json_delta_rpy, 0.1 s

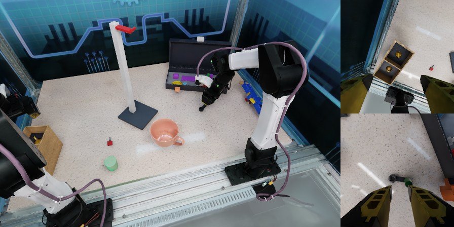R 355 -263 55, 19 26 -95, 69 -72 -6, 34. L 261 435 228, 23 10 -97, 37 -93 0, 93. Camera -225 73 694, 64 -17 -75, -26 -96 0

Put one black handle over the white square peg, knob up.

{"right": {"position": {"x": -0.7, "y": 1.2, "z": 0.2}, "rotation": {"roll": 0.2, "pitch": 0.3, "yaw": -3.8}}}
